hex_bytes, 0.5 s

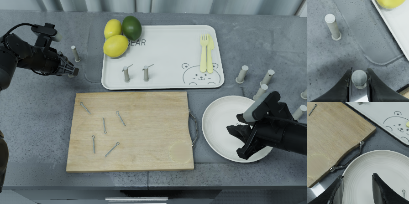R 186 569 278, -54 67 51, 68 -1 73, 31. L -250 632 494, 30 84 45, 89 -8 -44, 13. Camera 705, 0 86 51, 100 1 0

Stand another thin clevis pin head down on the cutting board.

800800800800800800ADA83FAEA86F8656B5714FFF
